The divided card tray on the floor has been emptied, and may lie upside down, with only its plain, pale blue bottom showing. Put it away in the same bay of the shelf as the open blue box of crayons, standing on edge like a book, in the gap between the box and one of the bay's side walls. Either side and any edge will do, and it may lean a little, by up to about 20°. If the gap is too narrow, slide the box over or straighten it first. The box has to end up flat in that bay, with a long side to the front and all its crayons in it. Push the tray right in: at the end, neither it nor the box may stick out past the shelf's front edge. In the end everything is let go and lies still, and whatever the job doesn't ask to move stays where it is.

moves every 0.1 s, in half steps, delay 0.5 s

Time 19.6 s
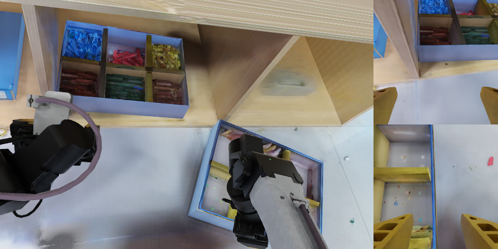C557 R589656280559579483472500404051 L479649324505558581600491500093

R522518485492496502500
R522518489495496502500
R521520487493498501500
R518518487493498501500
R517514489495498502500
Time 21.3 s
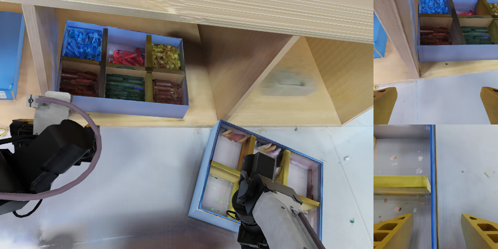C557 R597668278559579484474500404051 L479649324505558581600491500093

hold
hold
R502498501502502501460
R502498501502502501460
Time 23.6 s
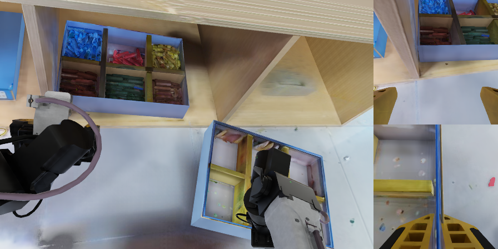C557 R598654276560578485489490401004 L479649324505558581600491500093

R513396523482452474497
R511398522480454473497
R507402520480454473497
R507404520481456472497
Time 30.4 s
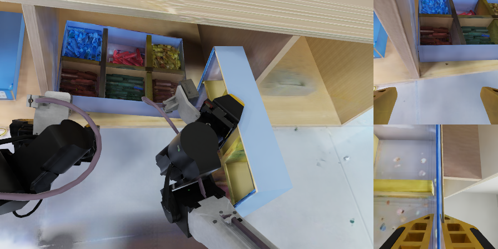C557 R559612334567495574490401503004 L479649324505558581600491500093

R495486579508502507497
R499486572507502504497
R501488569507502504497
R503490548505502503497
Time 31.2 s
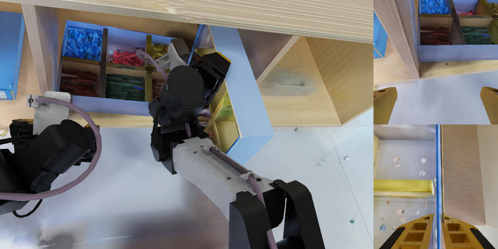C557 R555612356566495575491400501004 L479649324505558581600491500093

R510498519505504503497
R511498517507504504497
R511500517505504503497
R511506517505504503497
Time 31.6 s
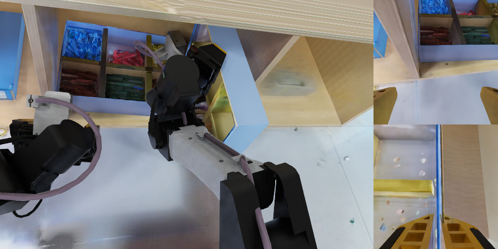C557 R554614361566495575491400502004 L479649324505558581600491500093

R511510517504504502497
R509510516
R510510515
R510508515
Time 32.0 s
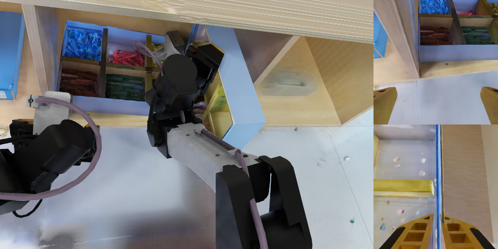C557 R554615362566495575491400501004 L479649324505558581600491500093

R511508513
R511508513
R511510513
R510508510
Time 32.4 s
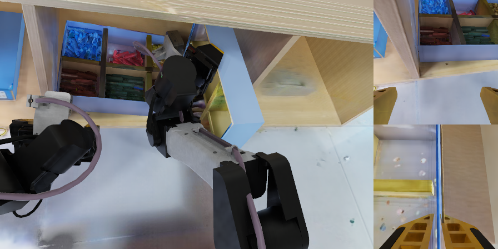C557 R554616363566494575491400500004 L479649324505558581600491500093

R508508507
R507508504
R504508502
R504508502
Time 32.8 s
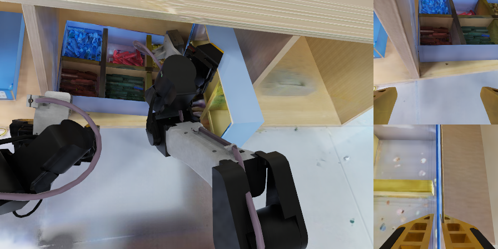C557 R554616364566494575491400500004 L479649324505558581600491500093

R503508499
R503508499
R500502500499500502540
R500496500500500500540
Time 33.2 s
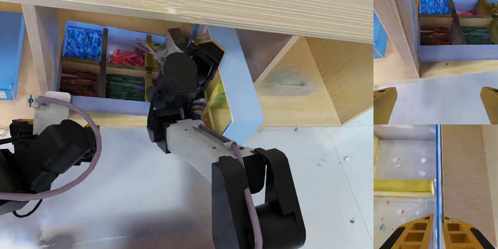C557 R555616364567494574491400500004 L479649324505558581600491500093

R496492498499500497533
R492488498497498496510
R477490483497498496505
R464492466
R449494444
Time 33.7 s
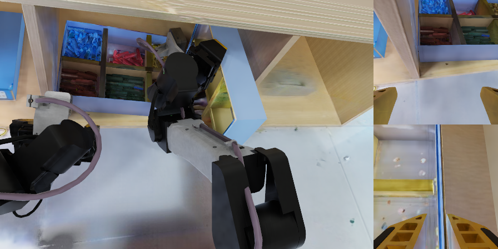C557 R556616365567494574493400499042 L479649324505558581600491500093

R433498427496500495500
R444504412494496499500
R464504400494494503500
R481502410496494507500
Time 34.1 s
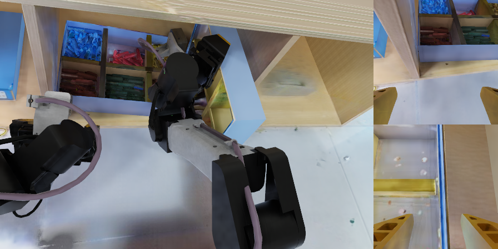C557 R556616365567494574493400498051 L479649324505558581600491500093

R489508412498490512492
R492520411498486517492
R495528406500482521500
R492512432504484518500
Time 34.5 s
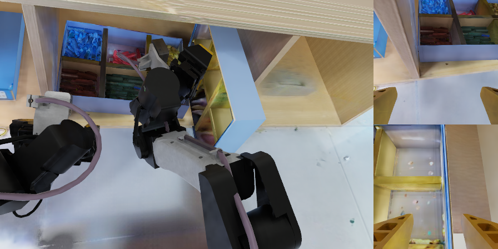C557 R546620354563496577494400500051 L479649324505558581600491500093

R495516435503482520483
R496526429500480521483
R496536416498476524491
R493520439501482519500
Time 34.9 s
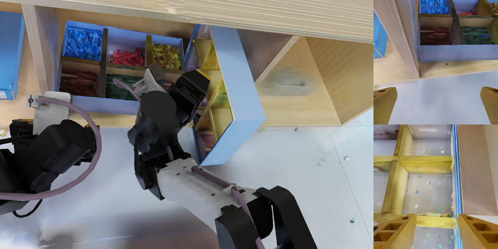C557 R547625341559504580501400504045 L479649324505558581600491500093

R496524441502482522482
R500536434499480522482
R507546421495478525492
R499528444500482521500
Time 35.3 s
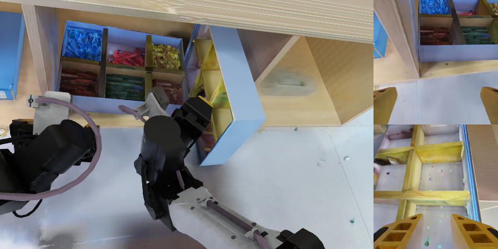C557 R548630331552511585511401506028 L479649324505558581600491500093

R508530452501484523490
R524544452496486523490
R538556443493486526500
R550552459492492532500
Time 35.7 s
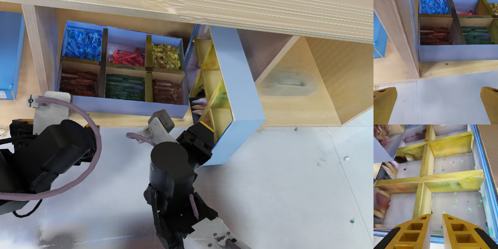C557 R551635321544518588523403509010 L479649324505558581600491500093

R555550475492492535500
R541542488493492530500
R533546493488488530500
R537548500487486532500
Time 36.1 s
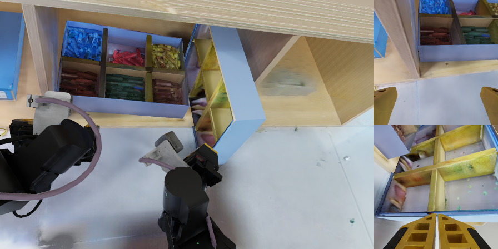C557 R555640315538525589534407511000 L479649324505558581600491500093

R515534515490486522500
R484522530495482513500
R468508542497482505500
R475490546503488499500
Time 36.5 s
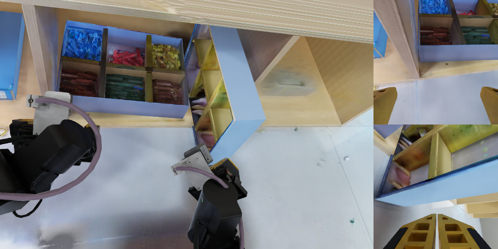C557 R569647312537536586553416512000 L479649324505558581600491500093

R478480547505492496500
R480482548505492496500
R477482554505492496500
R475482562505492496500
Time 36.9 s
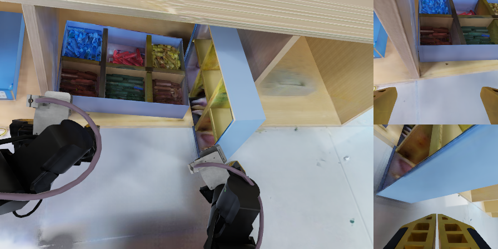C557 R571653315531544584561423518000 L479649324505558581600491500093

R472480567506492494500
R471476569506492494500
R470476568506492494500
R470474570507492495500
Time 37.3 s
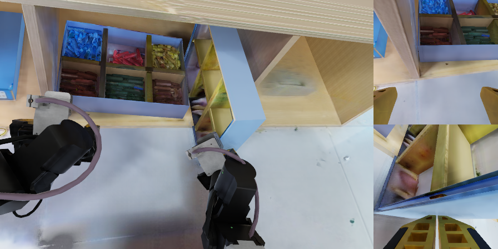C557 R571652323530544585561423518000 L479649324505558581600491500093

R470474570507492495500
R470474568507494495500
R469472569507492495500
R469472569507494495500
